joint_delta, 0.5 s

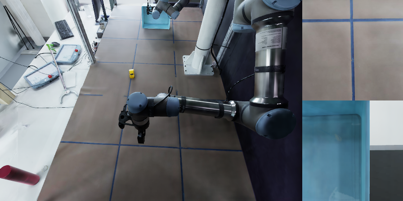R joints 37 -79 114 -155 70 58, 396 -657 238, -1 -99 -17, -1 -17 99, 5. L joints -90 -84 -101 -82 -139 4, 441 801 235, -4 -4 -100, -5 -100 5, 87. Camera 388 1143 1012, 2 -58 -81, -100 -4 0

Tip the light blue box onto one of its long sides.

R498500498501501502499
